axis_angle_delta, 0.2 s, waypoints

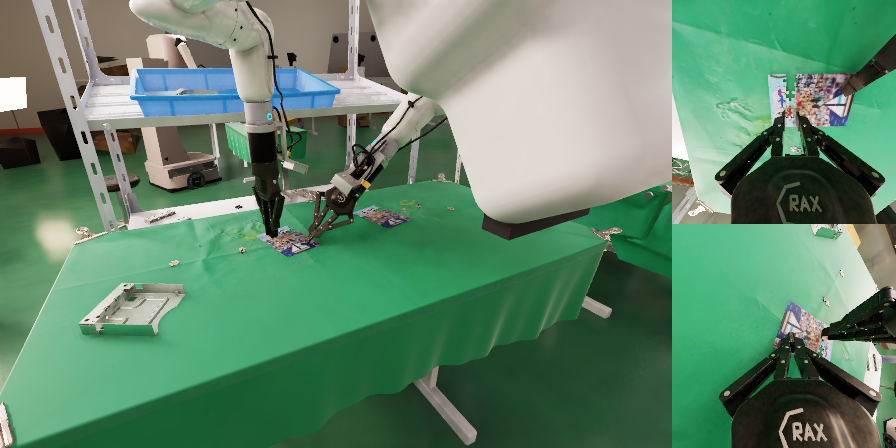R 340 91 15, 2 71 -71, 73 47 50, 0. L 416 160 18, 1 -3 -100, -97 -22 0, 19. Camera -345 385 381, 81 -43 -40, -47 -88 0

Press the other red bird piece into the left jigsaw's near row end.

right position: 0.0 0.0 0.0; rotation: -0.64 -0.21 0.74 0.2
left position: 0.4 -1.6 0.1; rotation: 0.86 -0.43 0.27 0.4; gripper: 0.0
